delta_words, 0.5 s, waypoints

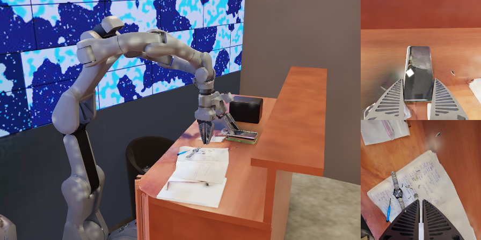R 128 755 1755, 2 99 -11, 79 -8 -61, 7. L 299 790 1992, 54 80 -26, -41 -2 -91, 74. Camera 837, 0 34 94, 100 0 0

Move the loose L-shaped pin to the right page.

R right 8 down 26 away 21 tipnear 2 cw 10 open 1 L left 7 up 22 away 3 tipaway 1 tipleft 1 open 22
